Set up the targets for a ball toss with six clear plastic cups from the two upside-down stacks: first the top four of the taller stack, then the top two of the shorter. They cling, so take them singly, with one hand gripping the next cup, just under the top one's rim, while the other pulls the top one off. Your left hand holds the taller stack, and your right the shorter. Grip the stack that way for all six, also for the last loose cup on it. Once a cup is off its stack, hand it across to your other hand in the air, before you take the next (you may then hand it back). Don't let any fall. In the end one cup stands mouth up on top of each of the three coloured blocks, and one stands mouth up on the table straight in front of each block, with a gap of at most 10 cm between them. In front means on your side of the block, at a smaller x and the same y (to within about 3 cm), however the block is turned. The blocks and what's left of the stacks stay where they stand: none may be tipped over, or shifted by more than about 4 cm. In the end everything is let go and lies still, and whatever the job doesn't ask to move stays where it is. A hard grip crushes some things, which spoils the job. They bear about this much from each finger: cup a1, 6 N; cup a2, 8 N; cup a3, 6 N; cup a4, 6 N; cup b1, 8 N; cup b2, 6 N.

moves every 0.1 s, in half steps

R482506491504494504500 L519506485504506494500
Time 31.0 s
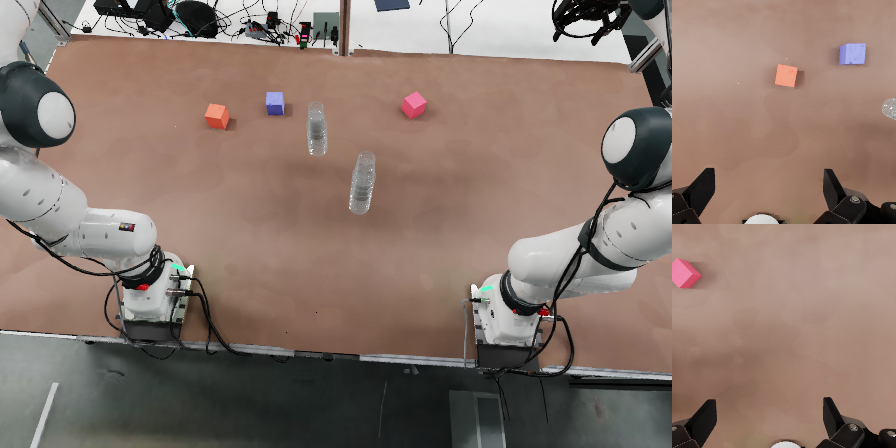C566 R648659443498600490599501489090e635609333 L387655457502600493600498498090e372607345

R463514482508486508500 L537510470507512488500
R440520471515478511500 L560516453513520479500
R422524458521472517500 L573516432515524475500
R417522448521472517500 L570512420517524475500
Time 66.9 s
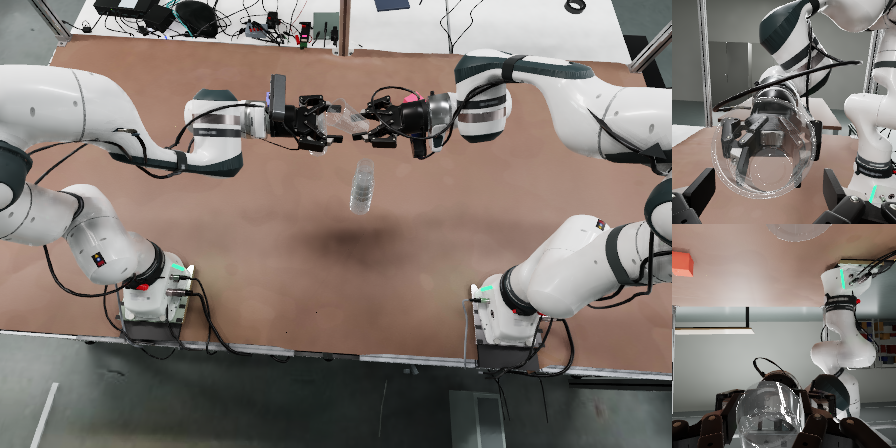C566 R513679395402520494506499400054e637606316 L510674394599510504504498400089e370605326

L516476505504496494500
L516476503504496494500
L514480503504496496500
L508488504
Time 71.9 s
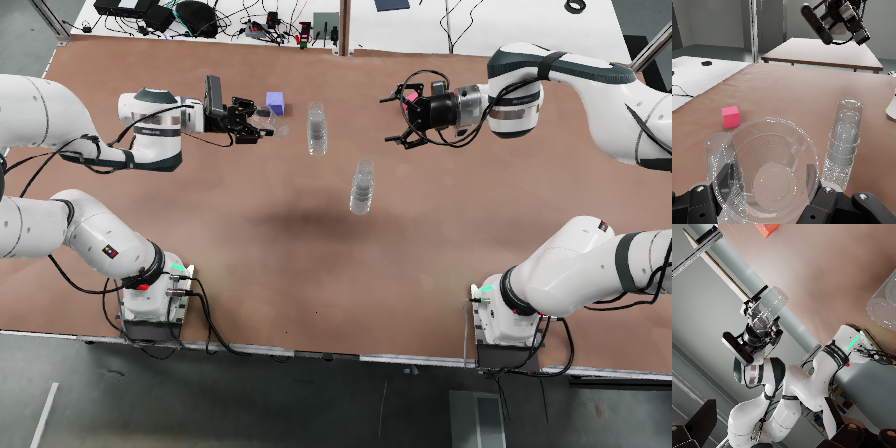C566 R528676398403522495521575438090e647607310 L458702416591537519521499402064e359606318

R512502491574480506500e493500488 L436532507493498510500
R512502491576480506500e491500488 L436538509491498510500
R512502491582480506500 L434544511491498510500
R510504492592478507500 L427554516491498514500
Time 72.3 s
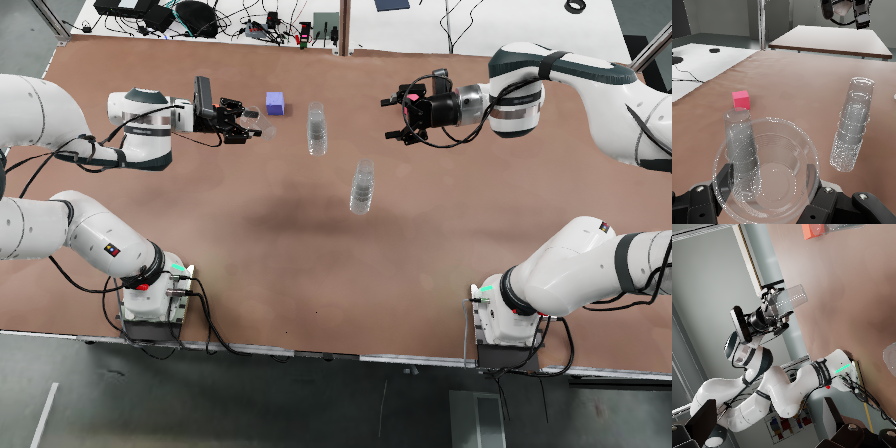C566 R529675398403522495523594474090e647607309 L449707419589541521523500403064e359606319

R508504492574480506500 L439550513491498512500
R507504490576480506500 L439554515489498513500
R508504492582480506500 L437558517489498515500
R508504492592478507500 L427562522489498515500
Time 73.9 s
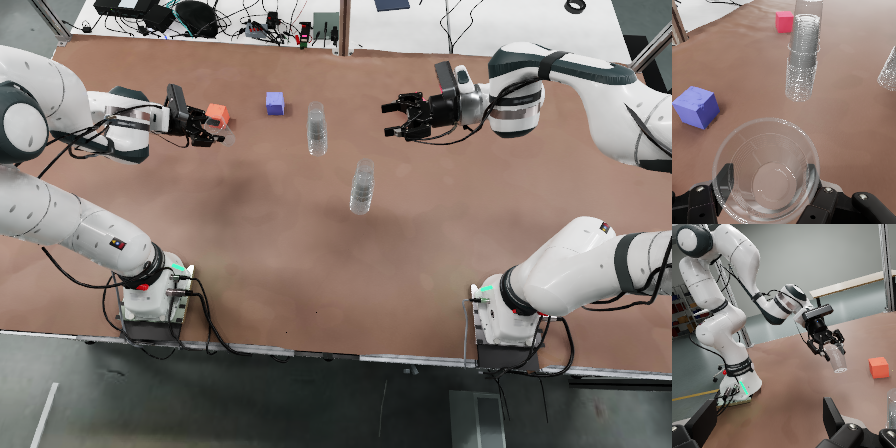C566 R529675398402521494499521598090e646607309 L412736433573562527535498407064e366606337

R508504494562486505500e489500485 L433554525495500516500
R508504494540492504500 L433556527495500516500
R508504494522494503500 L433556527495502516500
R508504492512496503500 L431554525495502516500
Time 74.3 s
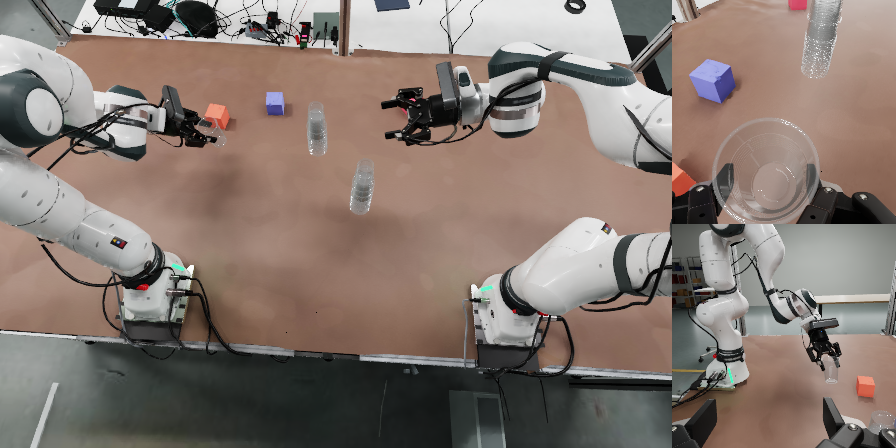C566 R529675398403522494495503600090e645607308 L404743437569567527538499407064e368607344

R508504492508498504500 L435552523495502514500
R508504492506498504500 L451540516495502510500
R508504492506498504500 L459534514497502510500
R506502494504498504500 L465528512496504508500
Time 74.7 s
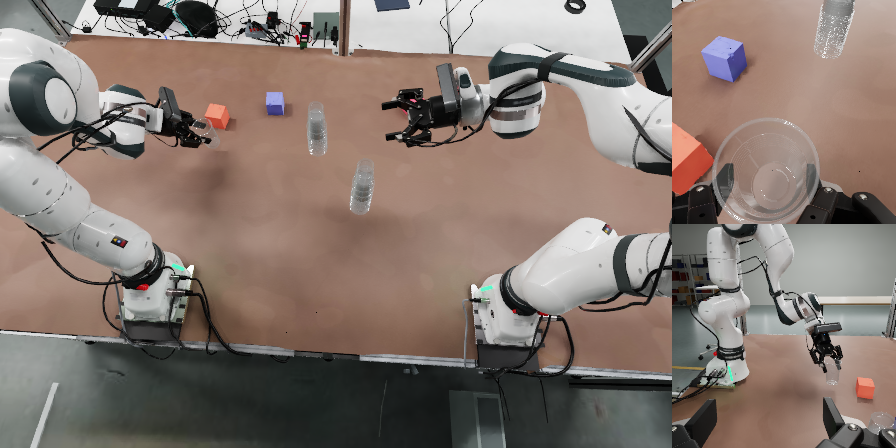C566 R529676397403522494494500600090e645607307 L397748440565571528539500408064e370608350

R504500496 L466524510496504508500
R502496498 L466522508496502508500
R498496500 L470520505496502506500
R498494500 L472518505496504506500
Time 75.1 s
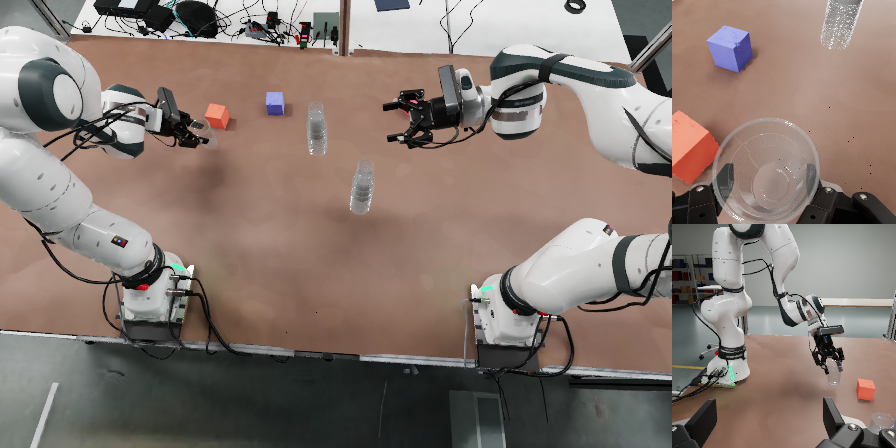C566 R530676397403522493493499600090e645607307 L394751442564572528540500408064e371609353

R498496500 L472518505496504506500
L472516505498504506500
L474514503498504506500
L480512501498504506500
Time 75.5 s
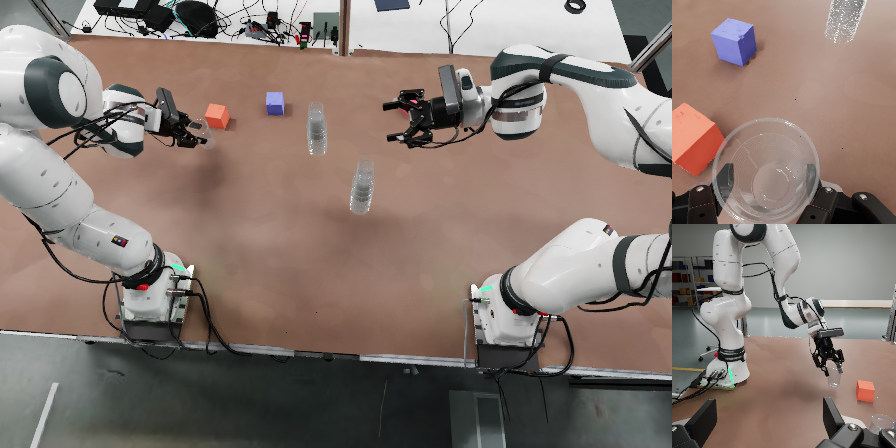C566 R530675397402521494493499600090e645607307 L392752443562573528541500409064e371610355

L484508501498504504500
L486506499498504504500
L488504499498504504500
L488504499498504504500
L488504499498504504500
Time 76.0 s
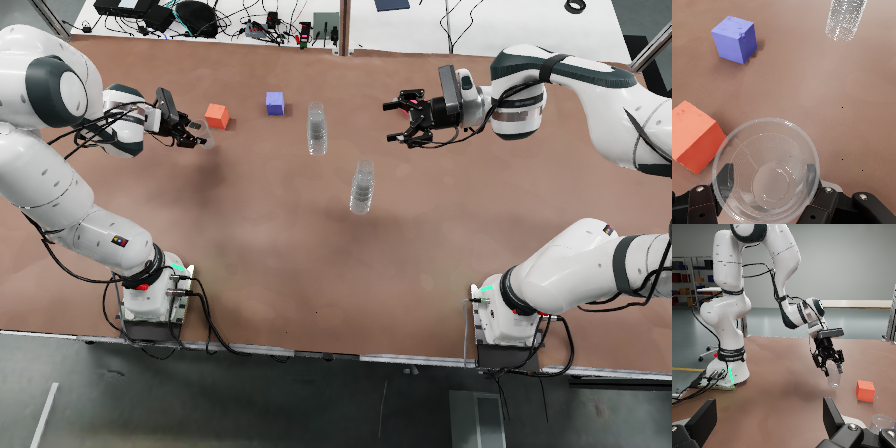C566 R530675397402521494494499600090e645607307 L391753443562573528540500408064e371610355

L490504499
L494504498
hold
hold
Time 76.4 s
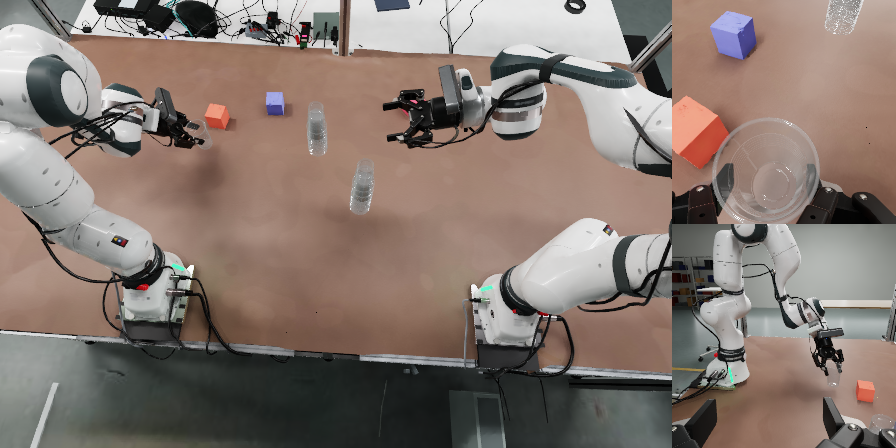C566 R530675397402521494494499600090e645607307 L390753443561574527539501408064e371610356

L504500500
L504498500
hold
hold
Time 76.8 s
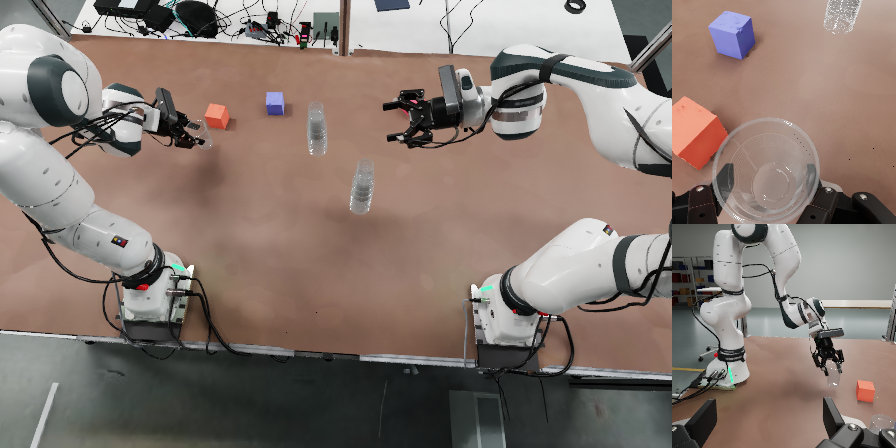C566 R530675397402521494494499600090e645607307 L390753443561575526538501408064e372610356

hold
hold
L512512509498500502500
L523522517496500506500
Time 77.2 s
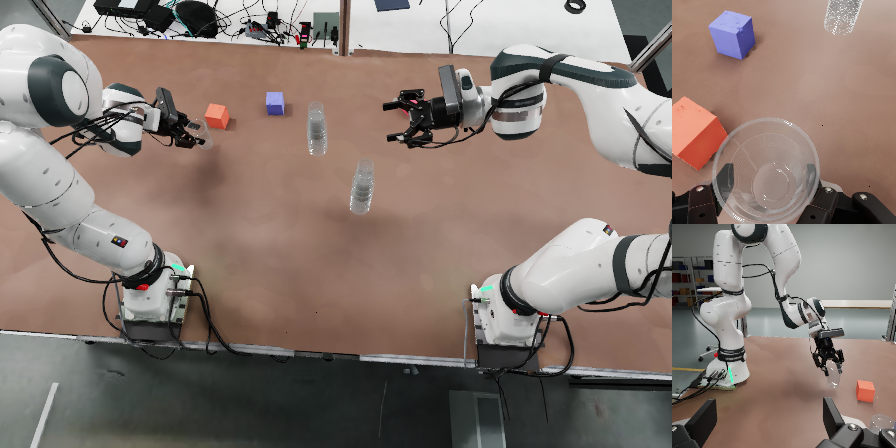C566 R530675397402521494494499600090e645607307 L391753443561575526538500408064e372611356

L521524517496500506500
L519530517498498508500
L517532517498498506500
L511534513
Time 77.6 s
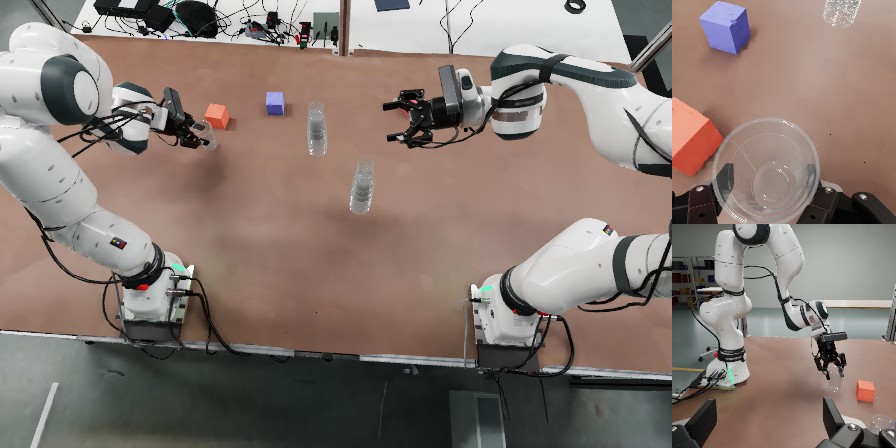C566 R530675397402521494494499600090e645607307 L393757444559577523537499407064e375612359

L509534514
L507526512502494502500
L507524512504496502500
L507520512506496500500
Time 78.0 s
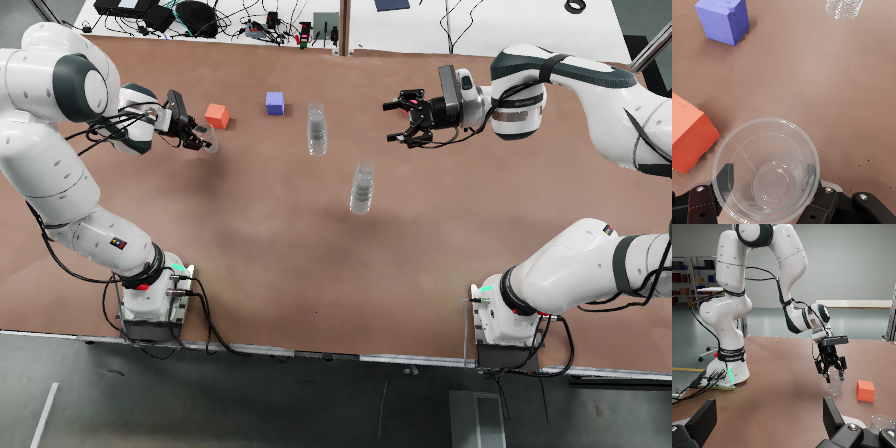C566 R530675396402521494493499600090e645607307 L393760444558578522538498407064e376614363

L504520510506496500500
L504522510508498500500
L504522508508498500500
L504522510508498500500
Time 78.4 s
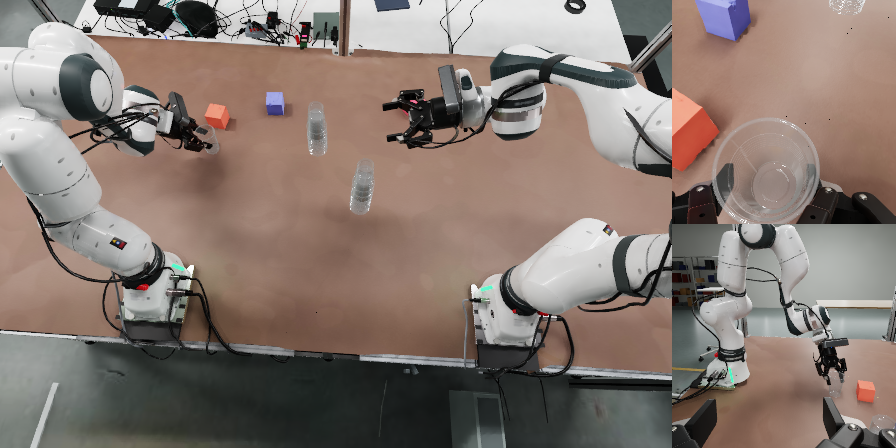C566 R530675396402521494493499600090e645607307 L393763444558578522538498408064e377615365

L506516510508498500500
L506510510508498500500
L504506508508500500500
L504506508506500500500
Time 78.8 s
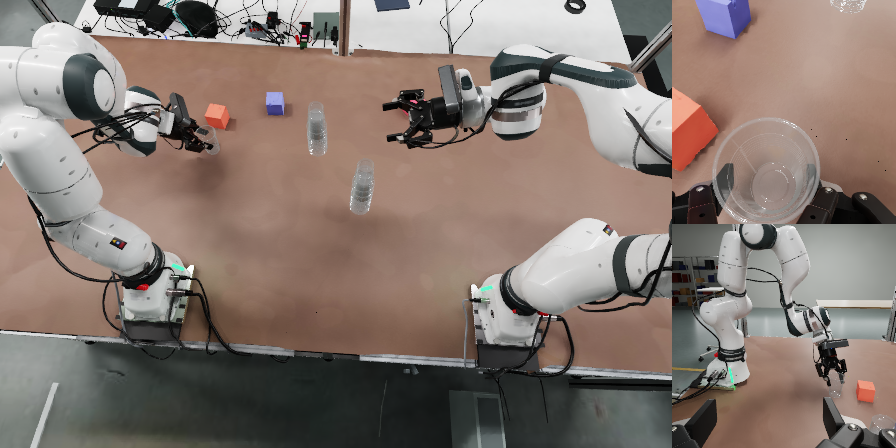C566 R530675396402521494493499600090e645607307 L394764445558578522538498408064e378615366

L504506508506500500500
L504506506506498500500
L502506506506498500500
L500506504
L496504500
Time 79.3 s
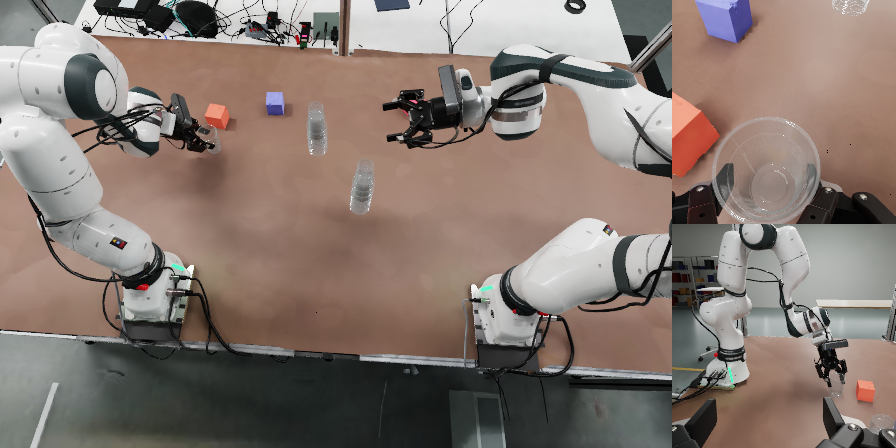C566 R530676397402521494494499600090e645607307 L395764446558577525539500408064e378616366

L494504500
L494504498
L496504498
hold
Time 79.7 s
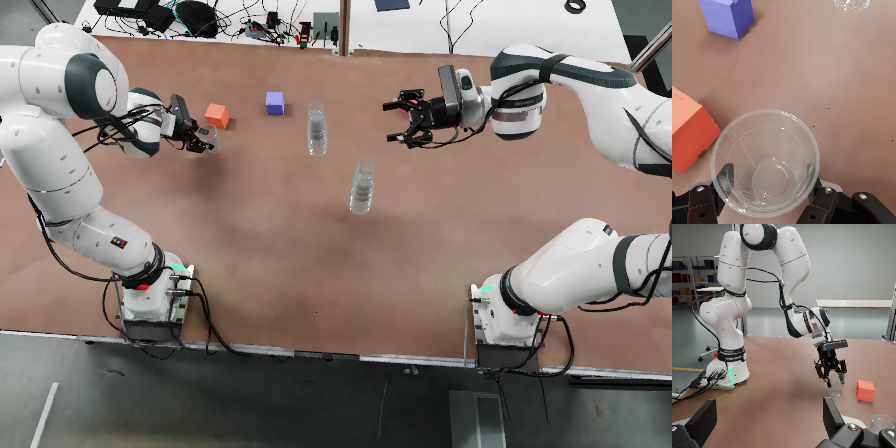C566 R530676397402521494494499600090e645607307 L394765445557578525539501408064e378616367

hold
L504492502
L504490504
L504490504
L504492502
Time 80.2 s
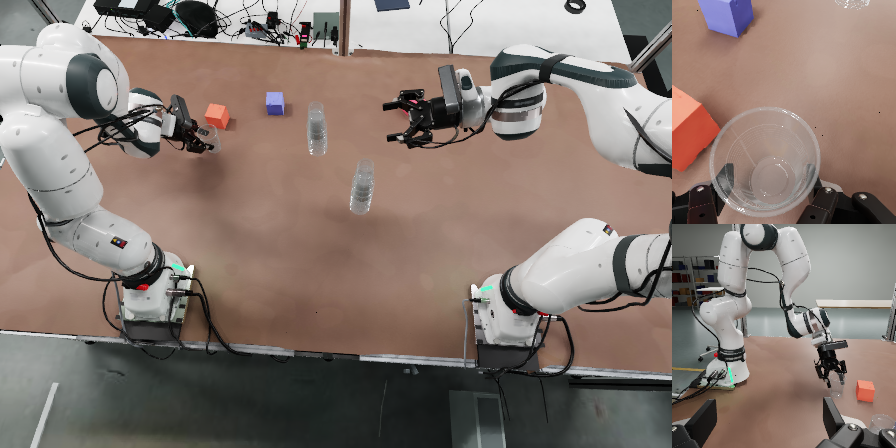C566 R530676397402521494494499600090e645607307 L394765446557578525539501408064e378616367

L504492500
L504494500
L504494498
L502494498500500498526
L502494498500500498525
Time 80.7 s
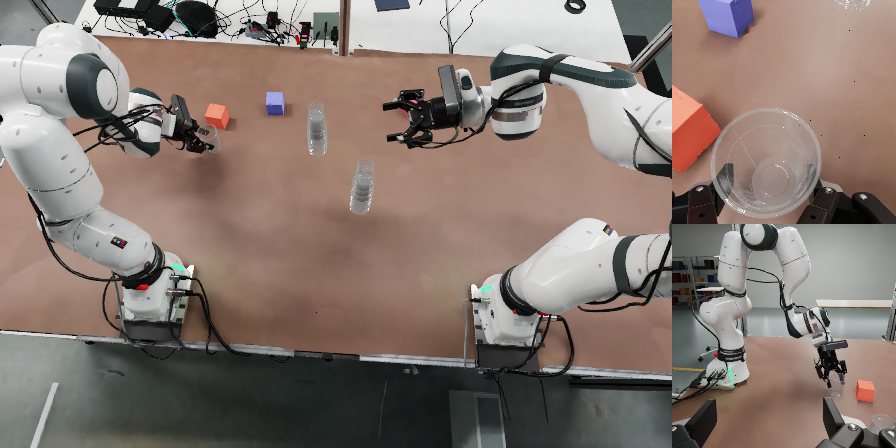C566 R530676397402521494494499600090e645607307 L394765446557578525539501408071e378616367

L502494498500500498525
L502494498500500498511
L502494498
L502494498
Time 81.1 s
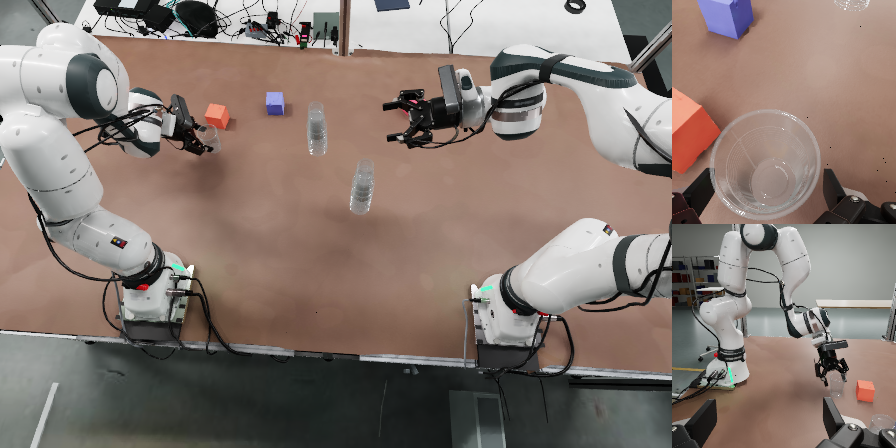C566 R530676397402521494494499600090e645607307 L394765446558578525539501408089e378616367

L500494498
L500496498
hold
L498500496
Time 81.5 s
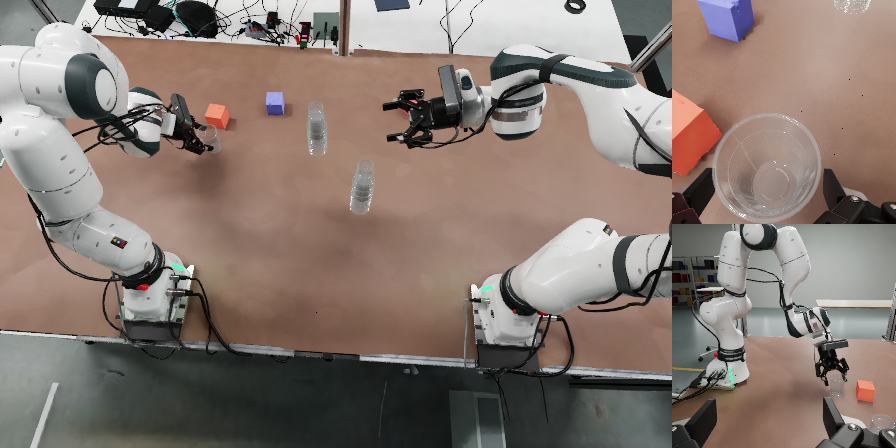C566 R530676397402521494494499600090e645607307 L394765446558577525539501408089e378616366

L498500496
R511500485500504492500 L481480489
R524502469499508484500 L467460482
R528532461499510476500 L463440474
R530558452498510470500 L466428468500502496500
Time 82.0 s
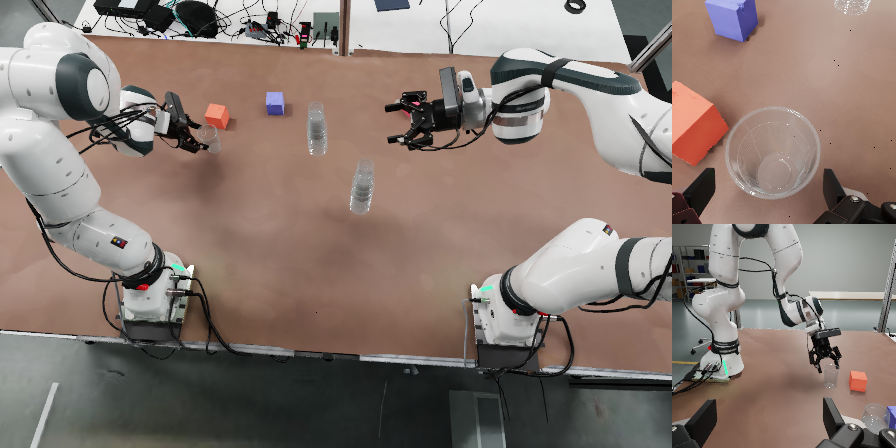C566 R531678396404527499498498600090e647607304 L390760445558578526539501408089e376614363

R530580454496510468500 L474424465
R526596463496510468500 L510430459500502492500
R522602469494510468500 L542438456499502488500
R521604475495510470500 L568446455499504486500
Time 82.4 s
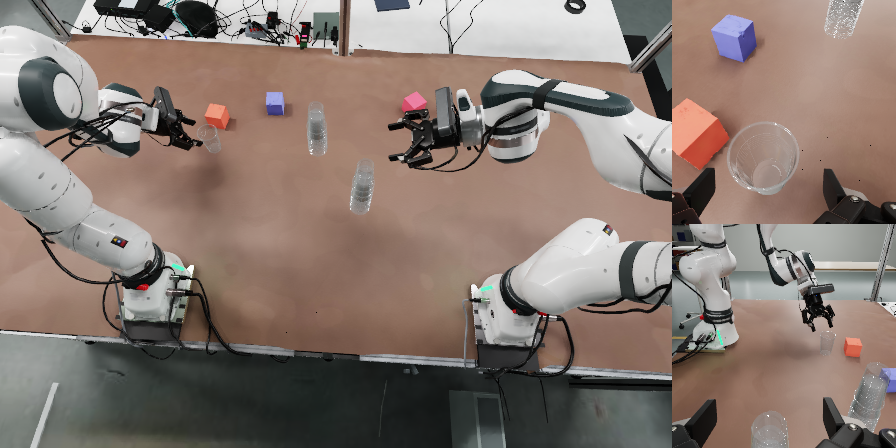C566 R535691391409540504504498600090e649608300 L391750441562574527540500408089e370609352

R513574481495508478500 L556464463499504490500
R509564486495508482500 L564470467499504490500
R503558490493508484500 L573470470499502488500
R502562492493510482500 L587468472499500486500
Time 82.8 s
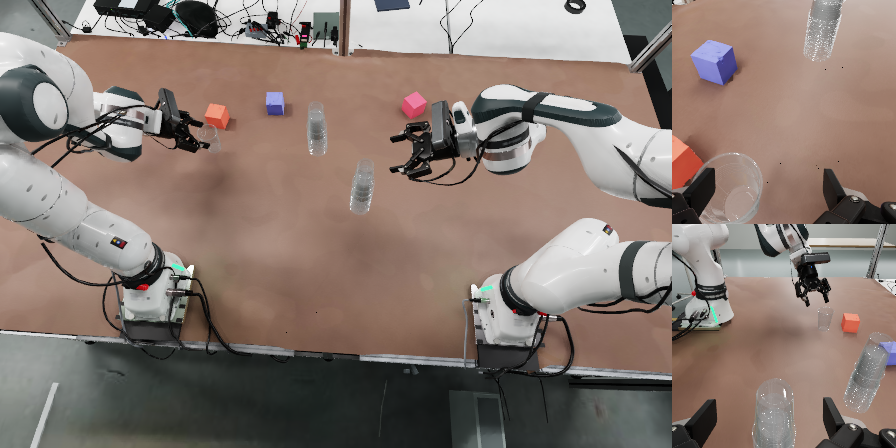C566 R537700389413548507507497600090e648608299 L400745436567569526537498407089e368607346

R500554492493508484500 L573472478499500490500
R496538494493504488500 L575470476501500488500
R494524498494504494500 L577466476501498488500
R494514500494502496500 L585464474501498486500
